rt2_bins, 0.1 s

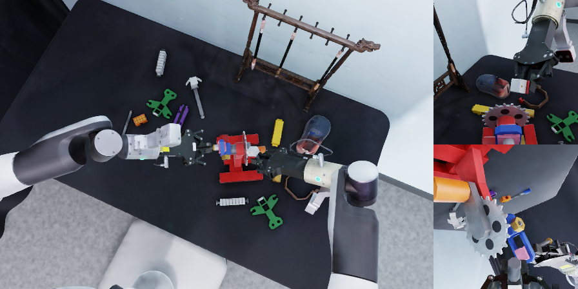R 513 -112 222, -10 84 -53, -92 11 36, 14. L 475 17 220, 50 -71 -49, -84 -55 -6, 8. Camera 321 -96 1029, 21 11 -97, 48 -88 0

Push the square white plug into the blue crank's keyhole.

0 129 131 130 114 116 142 255 128 128 128 128 128 128 255
